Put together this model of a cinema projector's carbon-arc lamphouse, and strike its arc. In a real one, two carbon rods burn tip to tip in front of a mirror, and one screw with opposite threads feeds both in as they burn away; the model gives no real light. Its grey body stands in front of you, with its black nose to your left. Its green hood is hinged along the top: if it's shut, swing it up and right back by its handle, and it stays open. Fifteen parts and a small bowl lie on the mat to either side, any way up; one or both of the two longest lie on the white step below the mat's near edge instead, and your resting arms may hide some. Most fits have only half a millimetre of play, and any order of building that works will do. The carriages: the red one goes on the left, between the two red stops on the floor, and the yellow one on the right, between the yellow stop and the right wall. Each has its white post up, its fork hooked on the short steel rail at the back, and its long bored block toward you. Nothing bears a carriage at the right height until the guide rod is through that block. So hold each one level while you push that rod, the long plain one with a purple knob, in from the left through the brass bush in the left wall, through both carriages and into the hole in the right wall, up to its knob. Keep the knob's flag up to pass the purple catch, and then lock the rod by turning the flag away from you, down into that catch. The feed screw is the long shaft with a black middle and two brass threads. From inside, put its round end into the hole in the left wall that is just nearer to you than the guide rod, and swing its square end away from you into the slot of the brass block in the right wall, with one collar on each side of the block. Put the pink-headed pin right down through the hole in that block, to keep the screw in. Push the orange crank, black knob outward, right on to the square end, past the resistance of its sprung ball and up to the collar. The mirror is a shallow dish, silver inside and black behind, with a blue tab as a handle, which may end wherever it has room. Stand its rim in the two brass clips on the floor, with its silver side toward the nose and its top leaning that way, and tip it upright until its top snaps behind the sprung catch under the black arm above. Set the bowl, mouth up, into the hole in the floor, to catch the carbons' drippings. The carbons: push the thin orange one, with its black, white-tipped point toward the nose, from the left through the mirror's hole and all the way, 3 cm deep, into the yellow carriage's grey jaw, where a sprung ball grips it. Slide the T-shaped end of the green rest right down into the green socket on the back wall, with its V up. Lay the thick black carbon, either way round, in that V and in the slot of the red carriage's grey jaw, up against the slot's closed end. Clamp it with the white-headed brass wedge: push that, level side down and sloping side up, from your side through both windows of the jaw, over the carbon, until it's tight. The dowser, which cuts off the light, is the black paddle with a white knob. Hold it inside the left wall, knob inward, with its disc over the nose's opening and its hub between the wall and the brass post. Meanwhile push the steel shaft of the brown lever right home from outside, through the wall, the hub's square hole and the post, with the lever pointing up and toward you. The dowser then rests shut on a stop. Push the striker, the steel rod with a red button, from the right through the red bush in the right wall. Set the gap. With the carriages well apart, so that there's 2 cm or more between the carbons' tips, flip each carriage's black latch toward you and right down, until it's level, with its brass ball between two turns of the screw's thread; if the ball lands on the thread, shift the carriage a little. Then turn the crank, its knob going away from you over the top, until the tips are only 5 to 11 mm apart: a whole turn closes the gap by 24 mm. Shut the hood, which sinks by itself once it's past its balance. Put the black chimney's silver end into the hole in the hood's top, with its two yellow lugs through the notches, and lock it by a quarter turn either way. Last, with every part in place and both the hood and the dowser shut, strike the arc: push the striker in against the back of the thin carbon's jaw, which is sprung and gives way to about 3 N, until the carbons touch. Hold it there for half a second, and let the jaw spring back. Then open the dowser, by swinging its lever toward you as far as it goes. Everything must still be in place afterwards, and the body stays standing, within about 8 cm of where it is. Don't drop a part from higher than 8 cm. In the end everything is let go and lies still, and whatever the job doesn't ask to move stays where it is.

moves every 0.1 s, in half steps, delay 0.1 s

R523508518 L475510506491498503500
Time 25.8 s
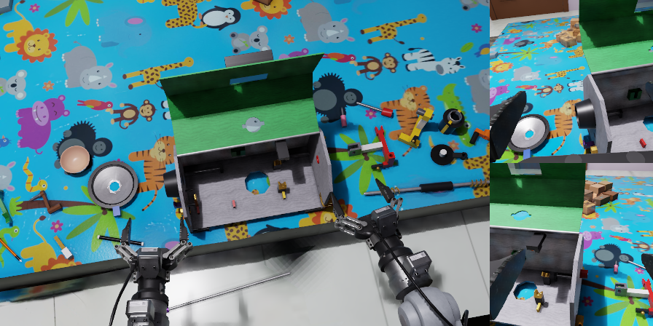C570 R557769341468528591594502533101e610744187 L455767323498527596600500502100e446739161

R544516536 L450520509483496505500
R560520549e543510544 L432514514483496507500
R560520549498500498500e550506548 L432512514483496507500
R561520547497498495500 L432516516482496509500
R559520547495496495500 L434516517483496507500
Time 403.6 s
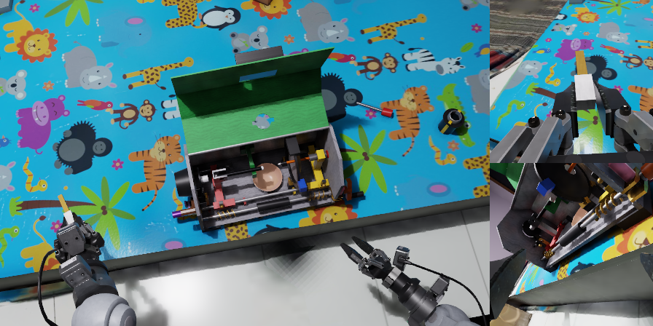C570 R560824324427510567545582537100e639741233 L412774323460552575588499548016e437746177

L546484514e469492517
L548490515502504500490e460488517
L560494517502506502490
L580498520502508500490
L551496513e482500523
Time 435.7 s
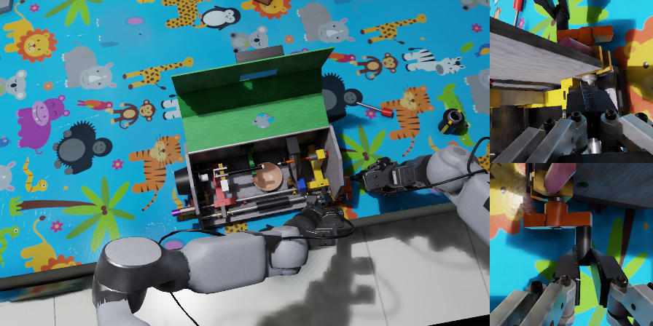C570 R572831366455585528480460590014e642724274 L551829353538569561515560422000e447730282

L483472471
L488462476
L498470489
L504484499
L503490505
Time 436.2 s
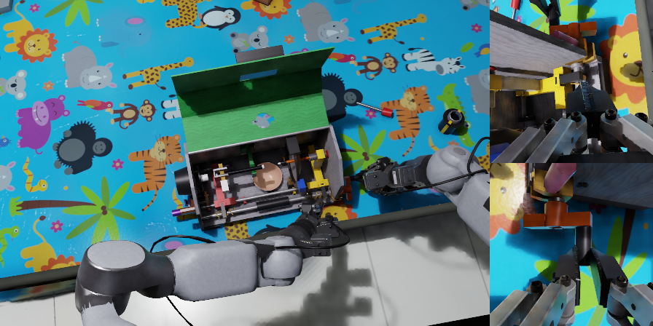C570 R572831366455585528480460590014e642724274 L548825347538570560515560421000e442729280

L501490506
L503490507
L501490506
L501490506
L501490506
L501490506
L501490506
L501492506
L501496504
hold
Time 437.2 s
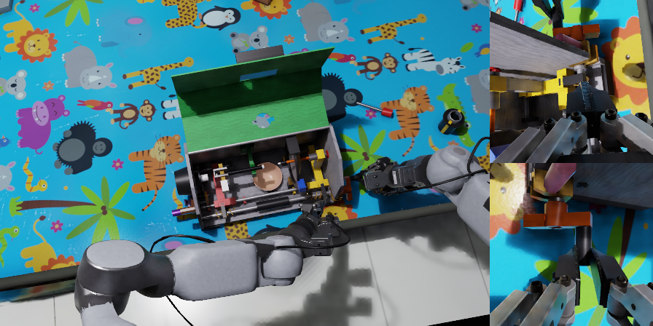C570 R572831366455585528480460590014e642724275 L548824348539570560515560421000e441728280

hold
hold
R499510504
R498518510
R499524508
R501526504
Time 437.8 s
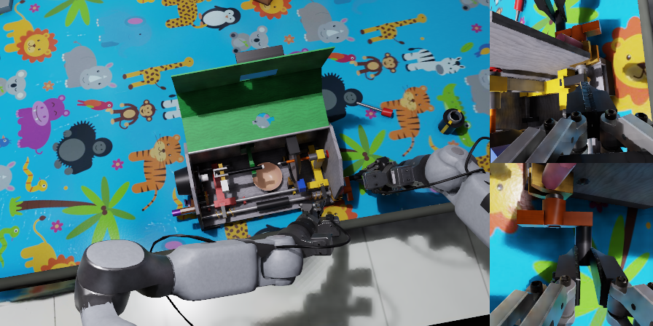C570 R572833367455585528480460590014e640725275 L548824348538570561515560421000e441728280

R503526496
R503526492
R504524487
R505522483
R506516477
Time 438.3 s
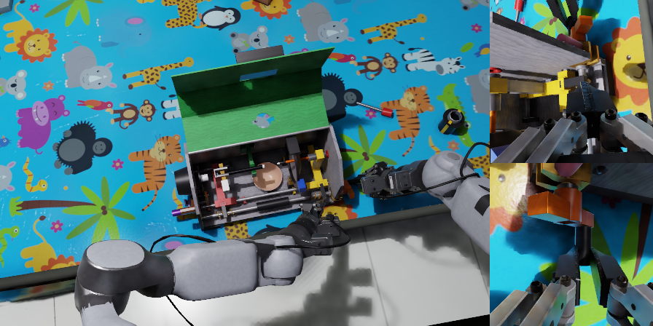C570 R572839365455585528480460589014e639727275 L548824348539570561515560421000e442728280

R507514473
R507506473
R506498475
R506492475
R506488477
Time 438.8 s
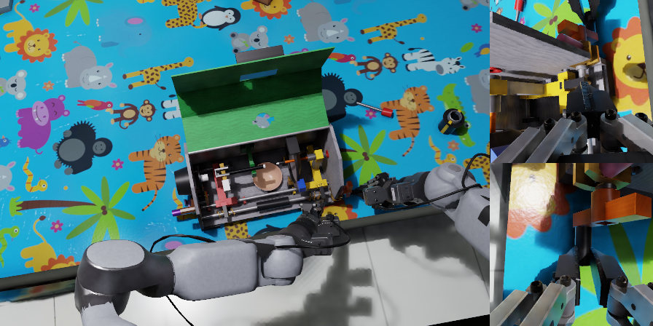C570 R574841358455585527480461590014e642726272 L548824348539570561515560421000e442728280

R505482483
R505480485
R504476489
R503472492
R500470500
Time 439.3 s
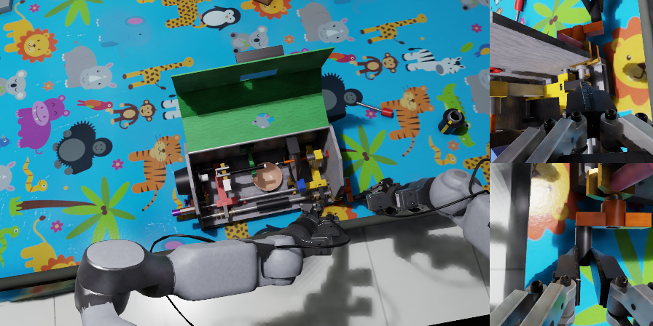C570 R575836354455585527480460590014e646722269 L548824348539570561515560421000e442728280

R499470504
R498472510
R497472516
R496476522
R495476528
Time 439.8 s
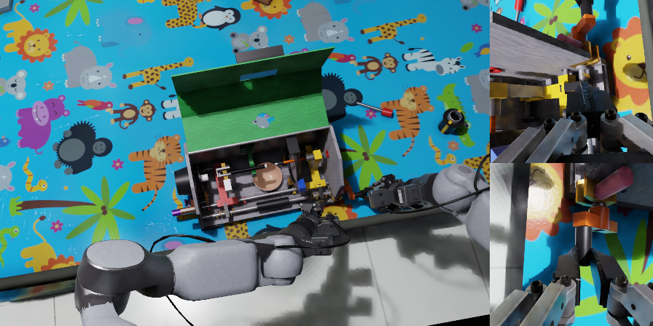C570 R575831355455585527479461590014e647720269 L548824348539570561515560421000e442728280

R494482533
R493486537
R491492539
R492500535
R495508528
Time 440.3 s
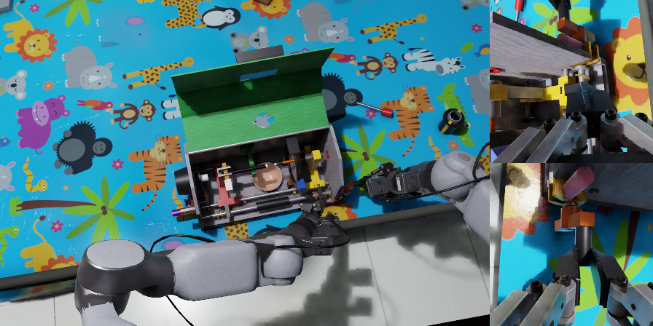C570 R573829363455585528480460590014e644722272 L548824348539570561515560421000e442728280

R496514524
R497518518
R498522514
R499514508e486516502
R501514504
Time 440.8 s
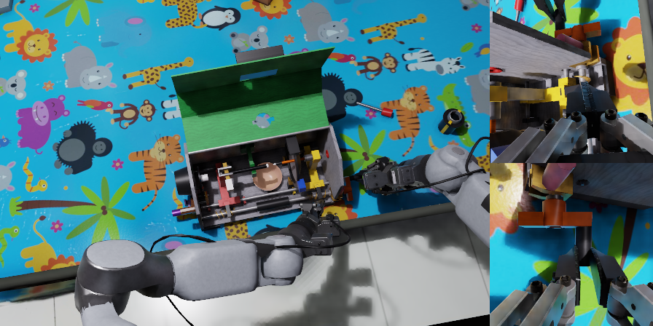C570 R572832367455585528480460590014e641725275 L548824348539570561515560421000e442728280

R502516502
R502518502
R502510500
R502510498
R503514496
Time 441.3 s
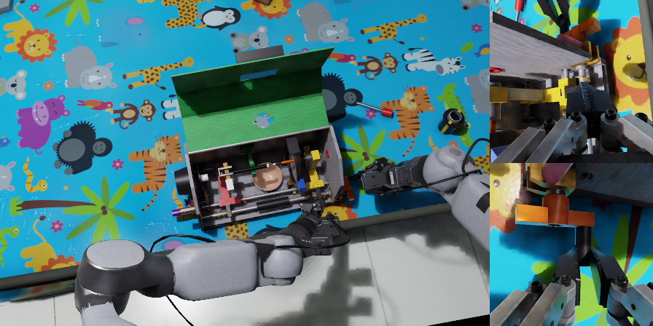C570 R572835367455585528480460590014e639727275 L548824348539570561515560421000e442728280

R503516494
R503514494
R503508496
R503504496
R502502498
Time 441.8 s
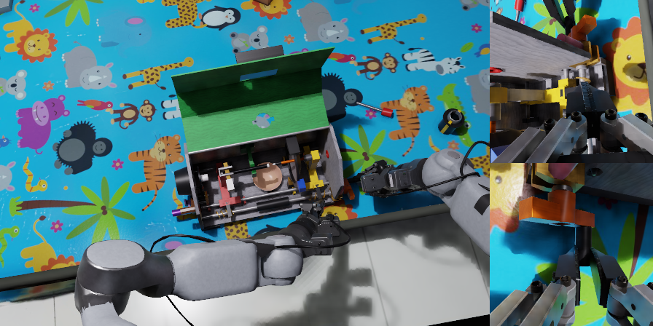C570 R572838366455585528480460590014e638728275 L548824348539570561515560421000e442728280

R502502498
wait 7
R498500498
R494500497
R494500499
R494500499
R494500499
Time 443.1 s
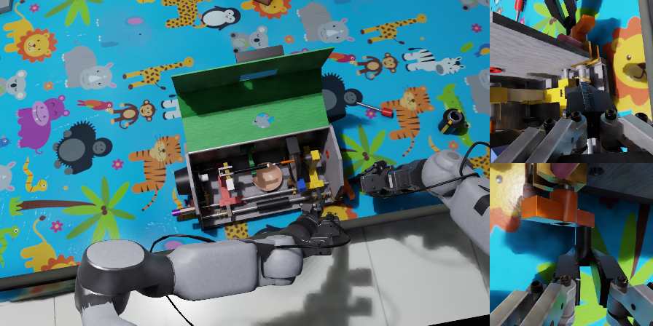C570 R572838366455585528480460590014e638728275 L548824348539570561515560421000e442728280

R494500499
R494500499
R494500499
R494500499
R494500499
R494500499500500502521
R494500499500500502521
R502500500500500500515
R511498506
R513498508
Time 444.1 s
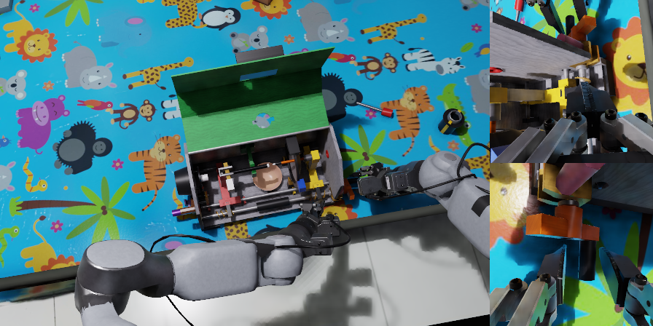C570 R569838365453584527480460590033e638729275 L548824348539570561515560421000e442728280

R513498508
R513498508
R513498508
R513498508
R509498508
R505498507
R503498507
R503498505
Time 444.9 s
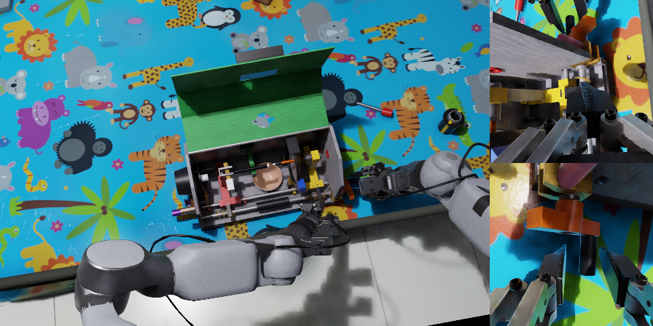C570 R571838365454585527480461590033e638728275 L548824348539570561515560421000e441728280

R503498505
R501498504
R501498504
R501498504
R501498504
R501498504
R501498504
R502498502
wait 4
R509484495 L492488474500500500540
R516468491 L485476449500500500540
R521462487 L484470428498502500540
R508478487 L495482446498502498540
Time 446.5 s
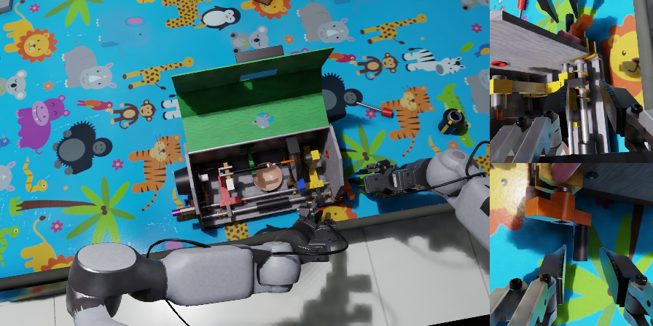C570 R574833365454585528480460589033e641726274 L545820341538569561515561422040e437727279

R509482497500502498500 L496482444498502498540
R513482506501508496500 L487476437498502500540e474480497
R520476514501510496500 L485472424498502500531e472476499
R511484506 L493478450500502500518
R509498528503512494500 L480492454505504493507
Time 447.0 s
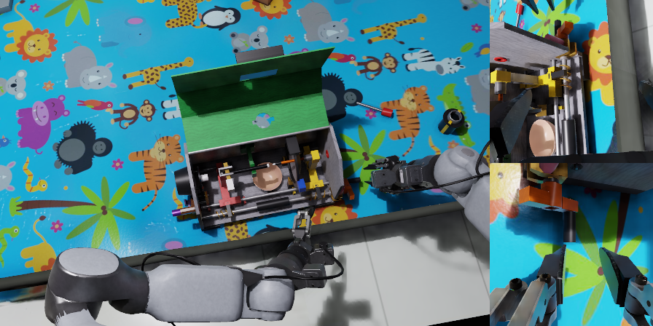C570 R578828367458585531484460590033e643723273 L542814328538569561515560422099e429724275

R513506553504520491500 L460498450513504486500
R508504560505520493500 L449512434512504488500e452492463
R514504561505522493482 L450518438512504488500e460494464
R518506560506522491482 L444522449513504486500
R514504559506522491488 L433530454512502488500
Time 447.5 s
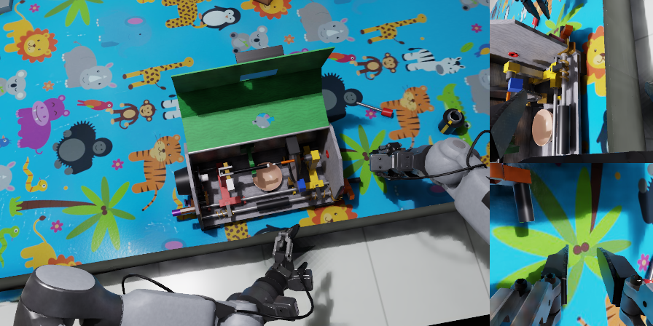C570 R583830381473587541498456590019e639726276 L532813318549553569522569431100e420723267

R508502538503514494500 L451528465507502495500
R509504540503514494500 L455526466507502493500
R517508552503518492500 L449518467515504486500
R512506559505520493500 L429538455514502488500
R509504540503514494500 L451530467507500493500
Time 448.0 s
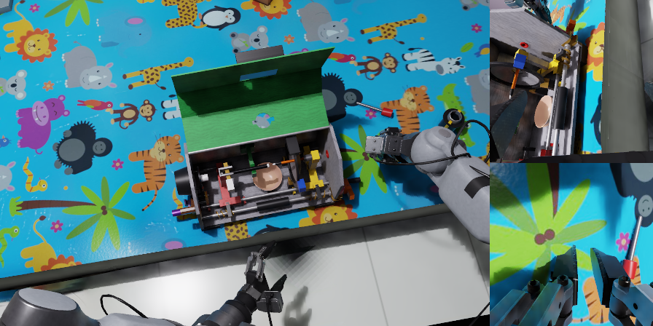C570 R586830392484587547508453588017e633729281 L521816311556540573527574438100e414724259

R511504539503514494500 L453528467507502493500e489514461
R517506552504520491500 L449518467514504488500e490520456
R513508555506522491500 L430534461514500490500
R507504540503514494500e460518519 L453526469509500494500
R511506528501512494500 L462526473507502495500
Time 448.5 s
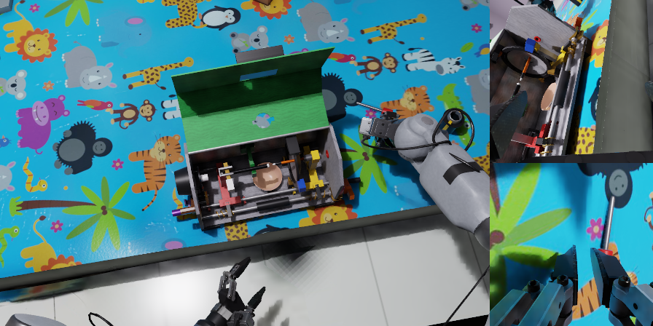C570 R588831404498585552518449584017e623732287 L509821304560526575534577446100e411728250

R513504531503514496500 L466516476507502493500
R505504527503510496500 L468520476505502495500
R508504524501508496500 L476516477505502497500
R507504519501508496500 L481512482505502497500
R505504515502506498500 L484510485e500512476
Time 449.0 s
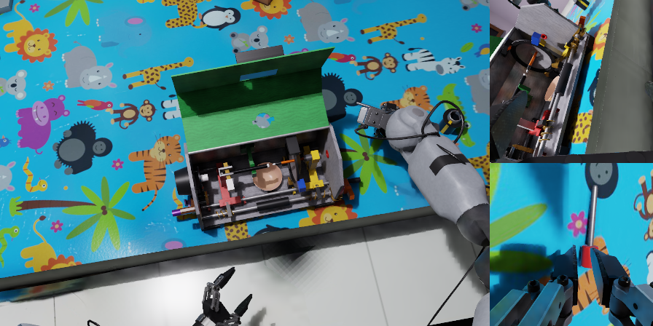C570 R591832412507584554524446581017e616734292 L501823299563517576538579451100e412732246

R502504511500504498500 L486510485502502498500e499512473
R504502511500504498500 L484508489503500496500
R500500512500504498500 L485508491503500496500
R502504511500504498500 L488508490504500499500
R503502509 L494506491
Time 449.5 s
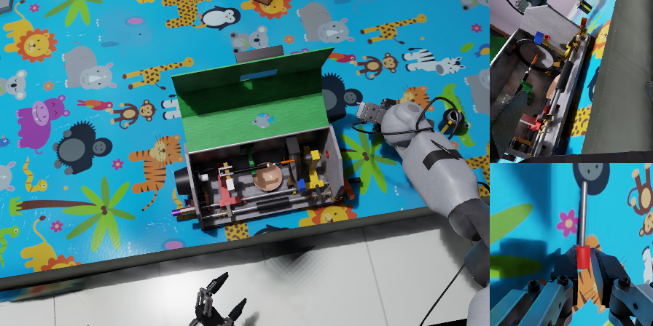C570 R592833415510583554526445579017e612734294 L497825297564513576540579454100e413734243

L499506494e495504481
L501502496e495502483
L496502497
L499502496
hold
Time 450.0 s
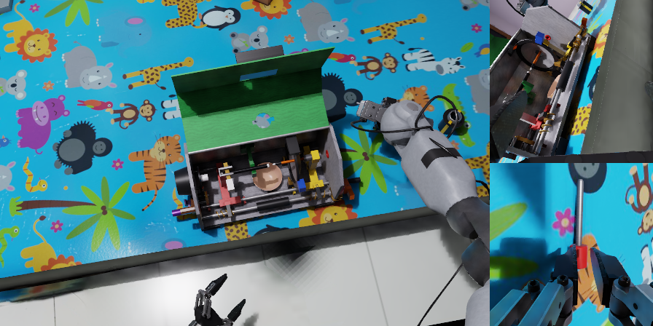C570 R593833415511583554527445579017e610734295 L497825296564513576540579454100e413735241

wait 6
R501516508
R503530517
R506524511
R512520510
R512520514500504498500
R508520512
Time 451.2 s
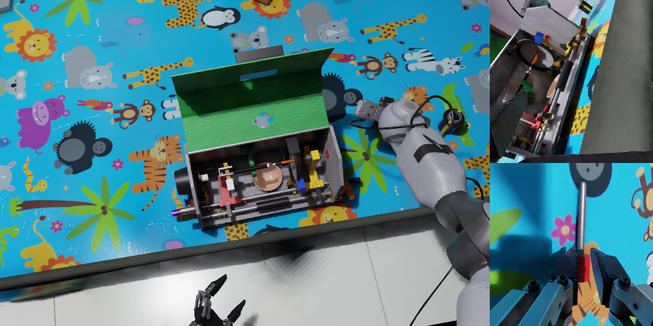C570 R593838419511583554527445579017e603734298 L497825296564513576540579454100e413735240

R507512505
R511510506
R507512507
R503510507
R507510505
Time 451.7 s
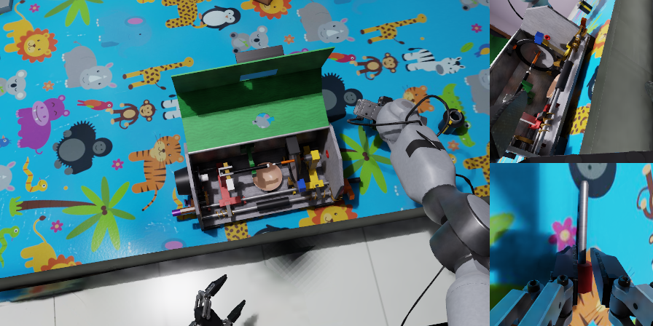C570 R593842421511583554527445579017e596733302 L497825296564513576540579454100e413735240

R509512508
R507512505
R506506501
R508500499
R506500499
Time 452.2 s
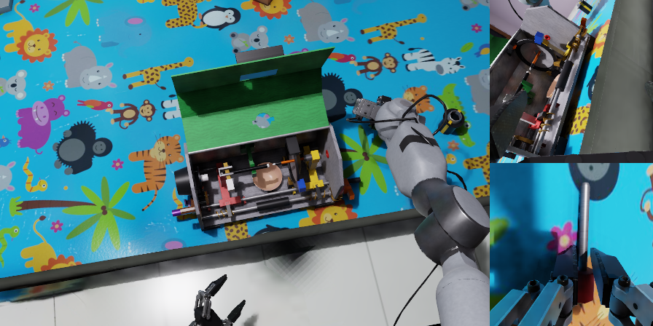C570 R593843422511583554527445579017e590732304 L497825296564513576540579454100e413735240

R504502499
R504502499
hold
R502500498500500500483
R500500498500500500483
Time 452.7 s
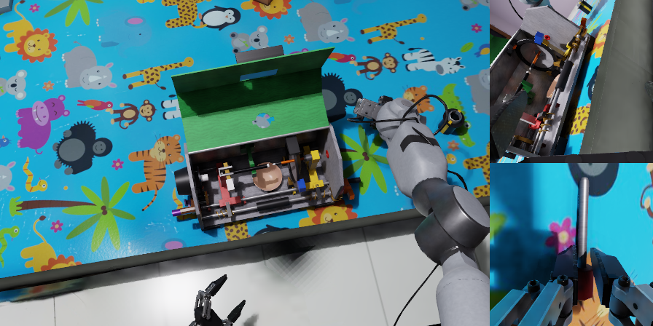C570 R593843422511583554527445579009e590731304 L497825296564513576540579454100e413735240

R502502498500500500492
R503504496498500500494
R503504496498500500494
R500500498500500500494
hold
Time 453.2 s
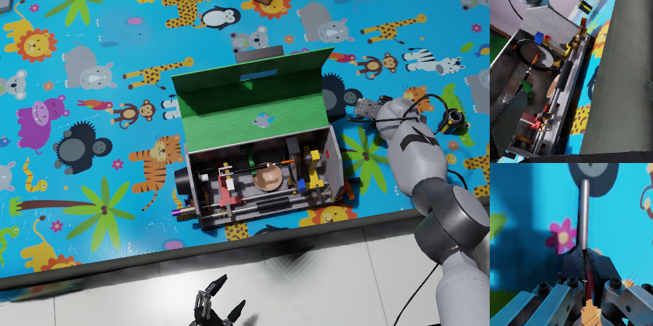C570 R593843422511583554527445579007e590731304 L497825296564513576540579454100e413735240

R502502498
R503504496
R502502498
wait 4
R500472498
R500442498
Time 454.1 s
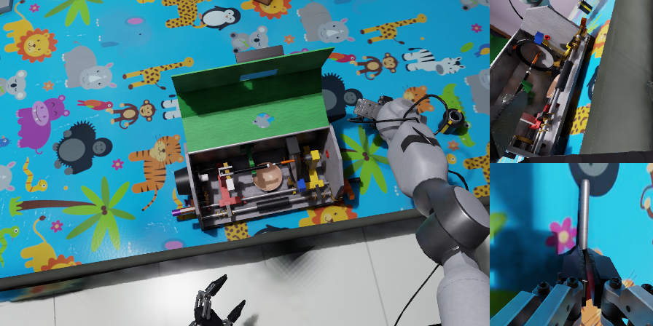C570 R594842421512584553527446579007e596732302 L497825296564513576540579454100e413735240

R485432481501488504494
R463440459501476506494
R458458440499470508494
R459468434499470508494
R466474441499472506494
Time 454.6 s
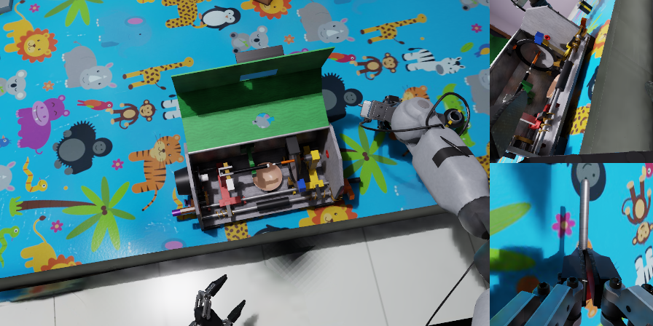C570 R590828412499584554516447583007e619731292 L497825296564513576540579454100e413735240

R468476440499472506494
R466472437499472508494
R472476440497474506494
R472474440499474506494
R470474440499474506494
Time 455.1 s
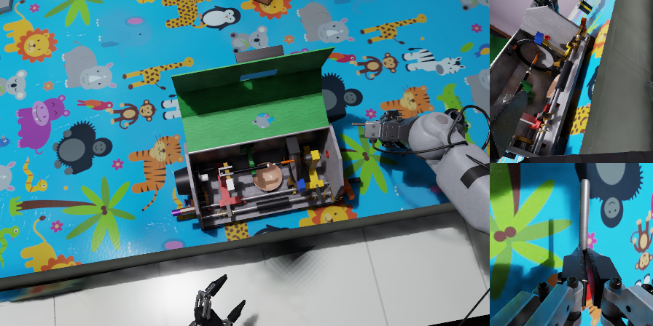C570 R584822399484584551500448585007e632728283 L497825296564513576540579454100e413735240

R476478441497476506494
R482486464499486504494
R489490472500490502494
R487490469499488504494
R489488472497488504494
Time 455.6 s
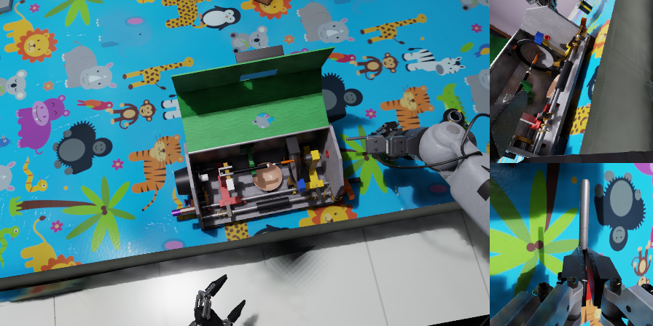C570 R579817388472584547488448585007e640724278 L497825296564513576540579454100e413735240

R492492476498490502494
R491492480500492502494
R495494481500494502494
R495496483500494502494
R493494484500494502494
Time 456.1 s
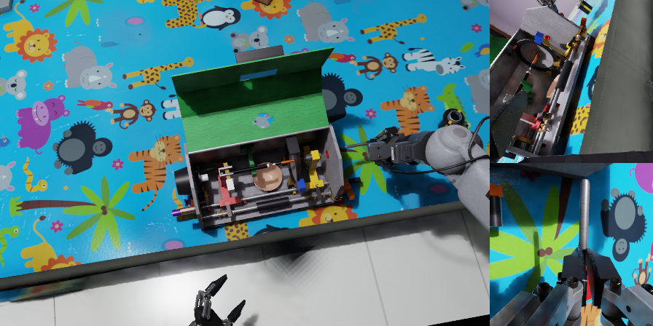C570 R577815383467584544483449584007e643721276 L497825296564513576540579454100e413735240

R495494485500494500494
R496496487
R497500491e499506492
R499502494e499508494
R498500498
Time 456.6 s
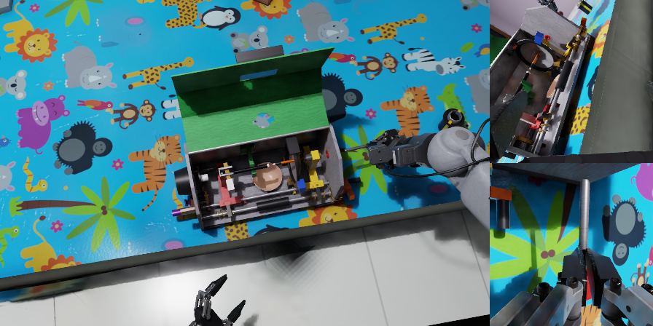C570 R577814381466584543481449584007e644721274 L497825296564513576540579454100e413735240

R498500498
R498500498
R498500498
R498502498
R498502498
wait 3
R496500499516502503494
R494498499532504504494
R497508485534504502494
R494506487534504502494
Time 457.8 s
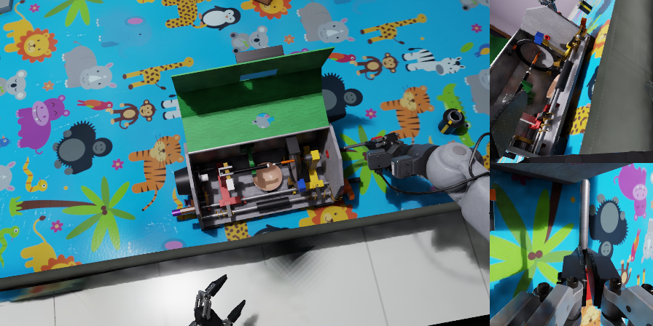C570 R576813383466575557483436575007e646722269 L497825296564513576540579454100e413735240

R496504489534506502494
R497504491536506502494
R498506489520504502494
R498510487
hold
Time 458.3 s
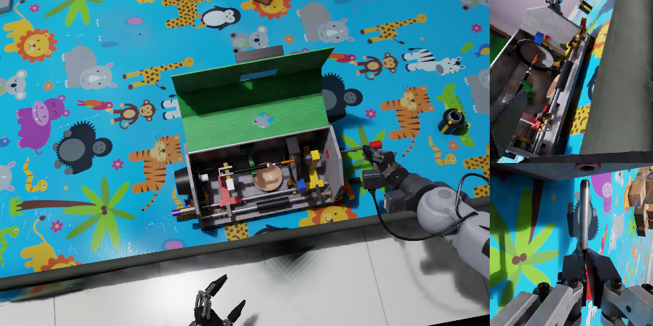C570 R575814381467557575487418556007e648725261 L497825296564513576540579454100e413735240

R504498503
R504498503
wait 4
R498500502500498502494
R494500501
R492500501500498500494
R490498500
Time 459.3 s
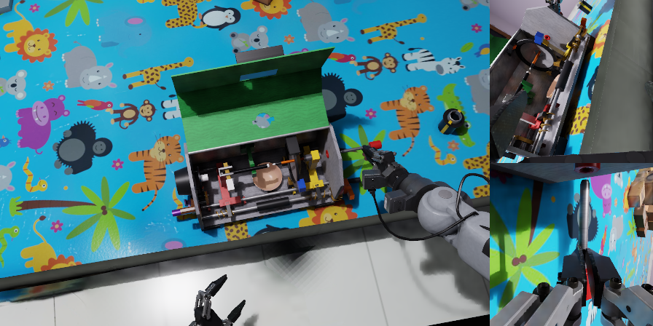C570 R574813381466557575487418556007e648725261 L497825296564513576540579454100e413735240

R488500498
R486500498
R484500497
R484500497
R484500497
